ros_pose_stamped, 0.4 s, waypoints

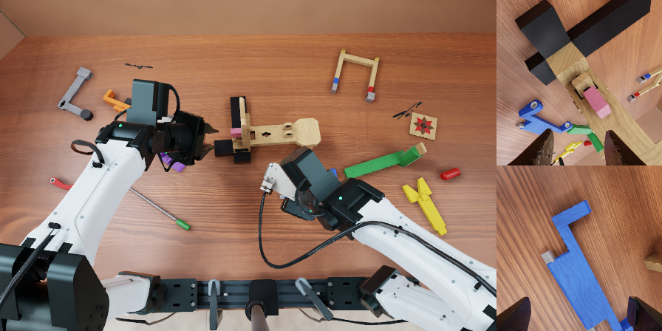R 234 -83 93, 36 14 -92, 87 -41 28, 66. L 338 111 147, 31 -57 -76, 81 -25 52, 35. Camera 62 30 787, 31 0 -95, -1 -100 0
right_pose: {position: {x: 0.2336, y: -0.0830, z: 0.0932}, orientation: {x: 0.817, y: 0.542, z: 0.193, w: 0.042}}
right_gripper: {position: 0.0662}
left_pose: {position: {x: 0.3380, y: 0.1114, z: 0.1467}, orientation: {x: 0.791, y: 0.505, z: -0.022, w: 0.345}}
left_gripper: {position: 0.0350}

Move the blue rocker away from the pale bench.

right_pose: {position: {x: 0.2429, y: -0.0988, z: 0.0831}, orientation: {x: 0.737, y: 0.668, z: 0.095, w: 0.030}}
right_gripper: {position: 0.0672}
left_pose: {position: {x: 0.3244, y: 0.1301, z: 0.1749}, orientation: {x: 0.840, y: 0.367, z: 0.129, w: 0.378}}
left_gripper: {position: 0.0358}
